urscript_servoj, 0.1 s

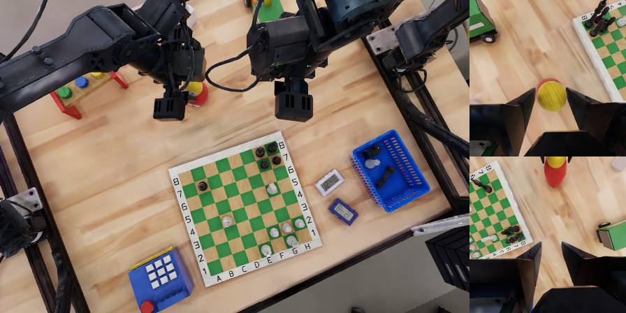R joints -6 88 70 -60 0 22, 35 -150 140, 3 23 -97, 88 -47 -8, 31. L joints 22 123 97 -49 19 49, 126 5 78, -21 -37 -91, -87 49 0, 50. Camera -115 16 704, 10 -5 -99, -42 -91 0
servoj([-0.1109, 1.5394, 1.2301, -1.0445, -0.0021, 0.3791]) # right
rq_move(156) # right
servoj([0.3921, 2.1404, 1.6914, -0.8503, 0.3320, 0.8495]) # left
rq_move(96) # left

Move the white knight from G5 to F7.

servoj([-0.0282, 1.6022, 1.2939, -1.0718, -0.0055, 0.5357]) # right
rq_move(154) # right
servoj([0.4043, 2.1071, 1.6941, -0.8844, 0.3379, 0.8605]) # left
rq_move(97) # left
